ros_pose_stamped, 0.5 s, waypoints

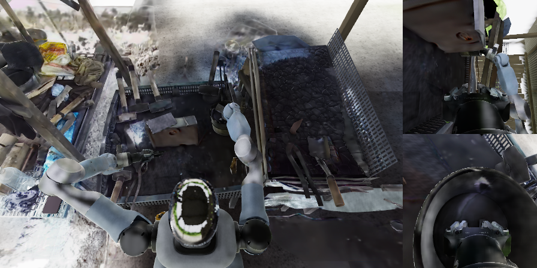R 829 -157 563, 47 10 -87, 79 -49 37, 26. L 476 208 703, 33 -91 -25, 5 -25 97, 26. Camera -143 -20 1816, 56 0 -83, 1 -100 0
right_pose: {position: {x: 0.8292, y: -0.1575, z: 0.5631}, orientation: {x: 0.831, y: 0.498, z: 0.237, w: 0.082}}
right_gripper: {position: 0.0256}
left_pose: {position: {x: 0.4762, y: 0.2080, z: 0.7030}, orientation: {x: 0.780, y: 0.124, z: 0.118, w: 0.602}}
left_gripper: {position: 0.0259}

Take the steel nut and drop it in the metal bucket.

right_pose: {position: {x: 0.8004, y: -0.1643, z: 0.6863}, orientation: {x: 0.831, y: 0.495, z: 0.239, w: 0.080}}
right_gripper: {position: 0.0259}
left_pose: {position: {x: 0.4762, y: 0.2080, z: 0.7030}, orientation: {x: 0.780, y: 0.124, z: 0.119, w: 0.602}}
left_gripper: {position: 0.0255}
